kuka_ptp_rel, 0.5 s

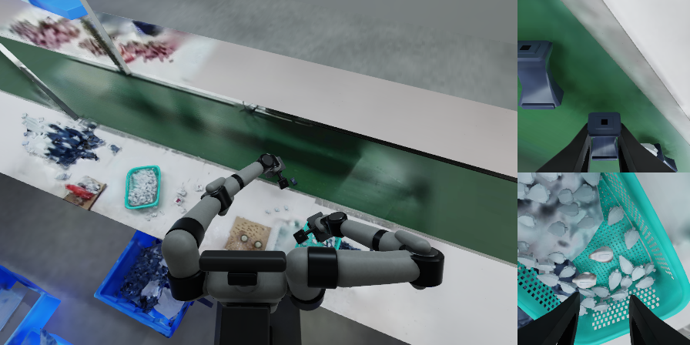R joints -81 85 -113 -128 -20 12 -48, 218 -255 99, 0 0 -100, 89 45 0, 35. L joints -47 -13 -56 -40 -66 -11 -67, 549 -75 21, 23 13 -96, -50 87 -1, 19. Camera -136 -44 1198, 50 2 -86, 0 -100 -2

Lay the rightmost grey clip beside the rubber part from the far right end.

R: GRIP(35.9)
L: PTP_REL {A1 0.35, A2 -1.07, A3 1.36, A4 1.58, A5 -1.48, A6 -0.57, A7 0.31}
L: GRIP(43.0)
